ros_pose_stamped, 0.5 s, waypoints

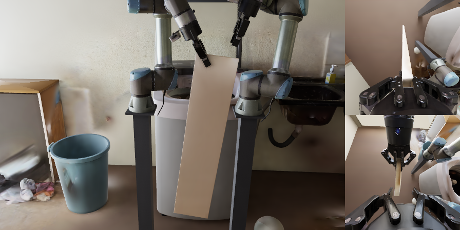R -379 -151 439, 1 33 -94, 100 0 1, 66. L -397 -47 363, -1 -48 -88, 100 -3 0, 21. Camera -1602 1 600, 93 7 -36, 8 -100 0
right_pose: {position: {x: -0.3786, y: -0.1514, z: 0.4392}, orientation: {x: -0.695, y: -0.699, z: -0.120, w: 0.115}}
right_gripper: {position: 0.0660}
left_pose: {position: {x: -0.3968, y: -0.0466, z: 0.3630}, orientation: {x: 0.696, y: 0.675, z: -0.176, w: 0.173}}
left_gripper: {position: 0.0215}

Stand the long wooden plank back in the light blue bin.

right_pose: {position: {x: -0.3785, y: -0.1515, z: 0.4393}, orientation: {x: -0.695, y: -0.699, z: -0.120, w: 0.115}}
right_gripper: {position: 0.0658}
left_pose: {position: {x: -0.4538, y: 0.1267, z: 0.3718}, orientation: {x: 0.760, y: 0.608, z: -0.180, w: 0.145}}
left_gripper: {position: 0.0000}
